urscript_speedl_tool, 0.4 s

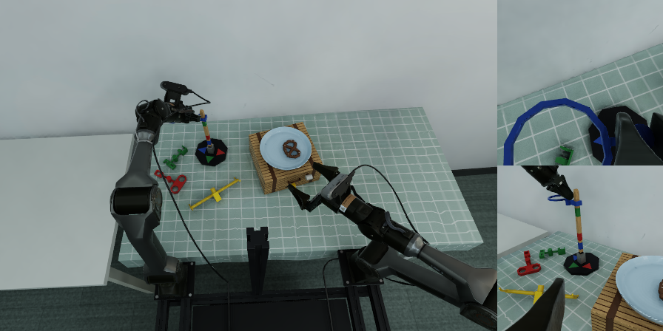R 140 717 370, -69 13 71, 72 8 69, 100. L -219 741 631, 24 74 63, 94 -1 -35, 17. Camera 981, -2 87 50, 100 2 0

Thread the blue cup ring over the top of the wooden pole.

speedl(in_tool([0.000, 0.000, 0.000, 0.00, 0.00, 0.00]), a=5) # right
rq_move(0) # right
speedl(in_tool([-0.074, 0.000, 0.081, 0.00, 0.00, 0.00]), a=5) # left
rq_move(255) # left
